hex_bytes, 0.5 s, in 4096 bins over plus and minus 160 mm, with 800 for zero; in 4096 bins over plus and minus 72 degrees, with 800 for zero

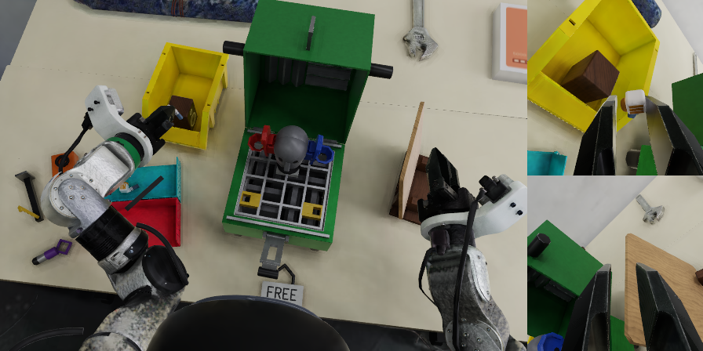R 232 493 238, 12 16 98, 69 70 -20, 14. L -157 565 357, 30 48 83, 69 -70 15, 17. Camera 683, 0 92 40, 100 0 0

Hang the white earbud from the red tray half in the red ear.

800800800800800800D80612B8173D5F177BADCF89
